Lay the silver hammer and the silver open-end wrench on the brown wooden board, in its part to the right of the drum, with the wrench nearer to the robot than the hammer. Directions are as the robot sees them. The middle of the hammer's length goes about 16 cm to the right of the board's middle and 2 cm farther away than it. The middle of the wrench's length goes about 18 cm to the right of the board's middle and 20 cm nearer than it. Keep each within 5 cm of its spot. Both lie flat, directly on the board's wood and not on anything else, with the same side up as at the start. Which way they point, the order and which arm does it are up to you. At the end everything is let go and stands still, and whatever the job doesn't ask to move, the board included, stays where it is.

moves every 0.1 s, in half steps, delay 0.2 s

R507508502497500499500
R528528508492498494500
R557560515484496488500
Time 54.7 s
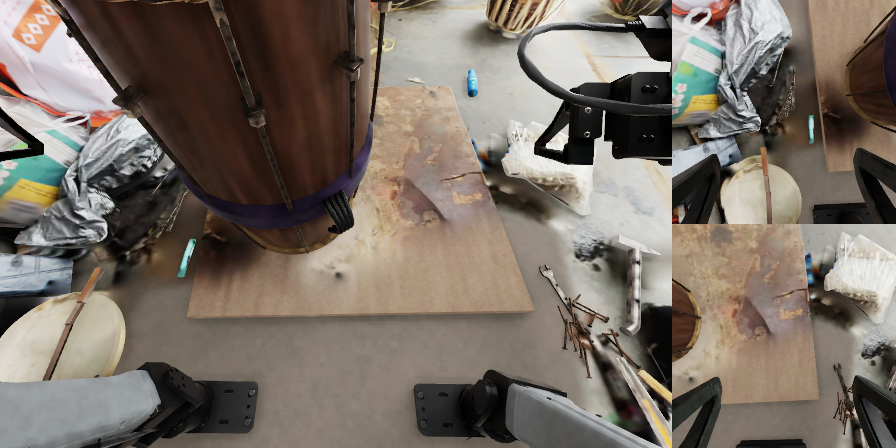C562 R571558302500588548600500499098 L404559302499588547600502499098

R590594518474492483500
R614622508467486481500
R629642489460478481500
R632652466457472484500
R625656444455468489500
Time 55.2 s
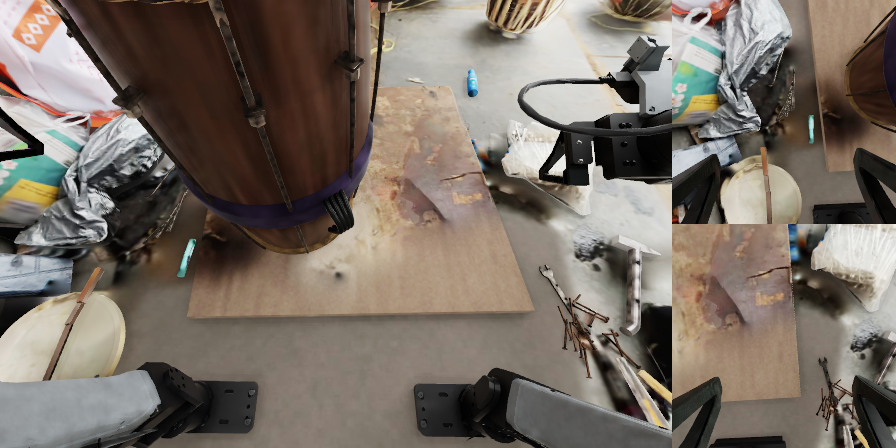C562 R588579304505595531600495500098 L404559302499588547600502499098

R610652423457466497500
R592638412463464501500
R569618413470466505500
R548590426477470505500
R530558449485476505500
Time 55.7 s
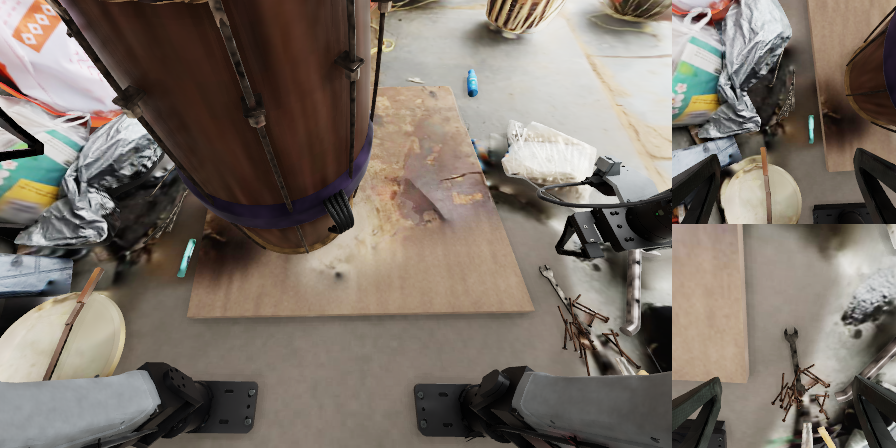C562 R609610289501600505599499515098 L404559302499588547600502499098

R517528474492482502500
R512510490497488499500
R508506498499492498500
R508506498
R508506498
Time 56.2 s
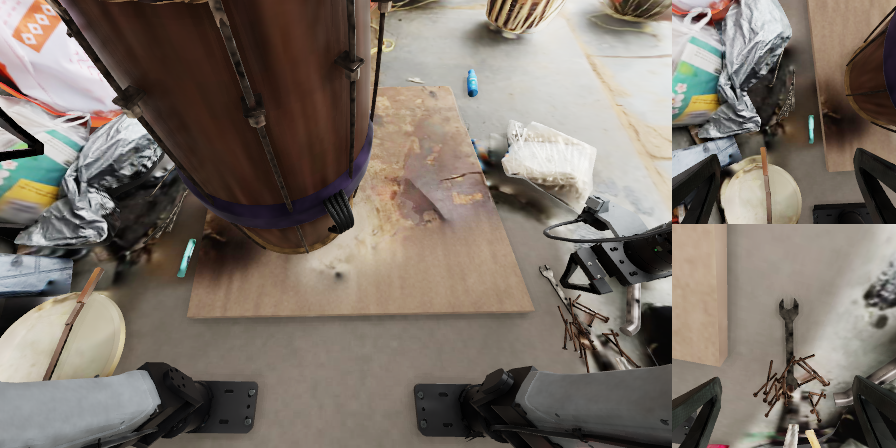C562 R612616283498600498597503525098 L404559302499588547600502499098

R508504498
R505504496
R503504497
hold
hold
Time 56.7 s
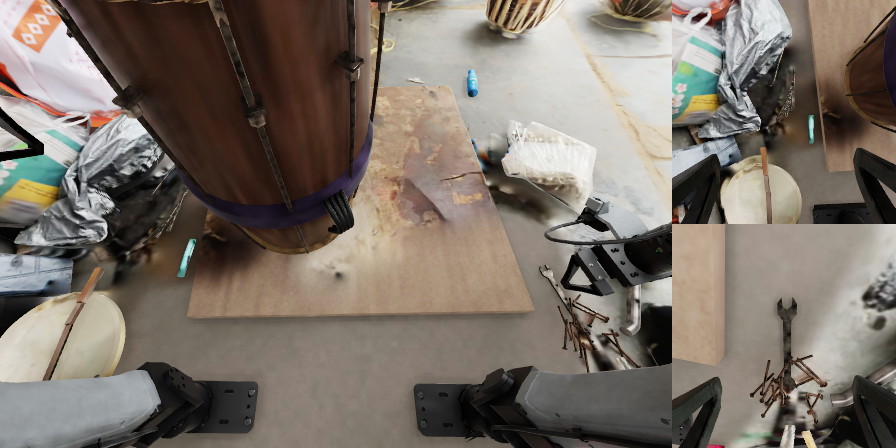C562 R613617283498600499596502526098 L404559302499588547600502499098

hold
hold
R504528499500502500460
R507554496500500500460
R503568489497500503464
R498562488497500503481
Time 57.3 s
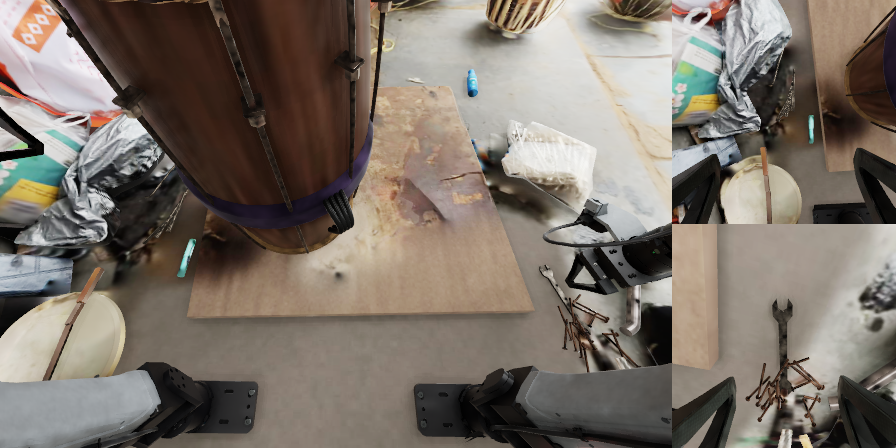C562 R614621283499600500597501526059 L404559302499588547600502499098

R500548494499500503492
R499528496
R499522498
R500522500
R498524501
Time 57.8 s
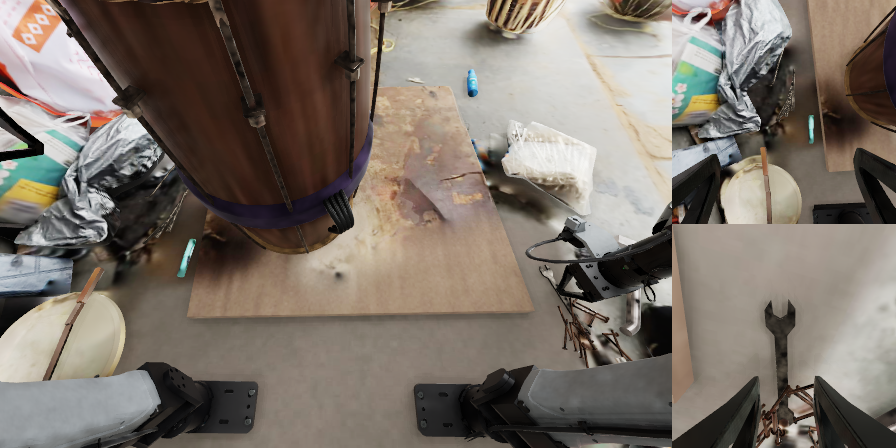C562 R614631281498600498597502526041 L404559302499588547600502499098

R497520497
R497516499
R498516501
R498518501
R497516499
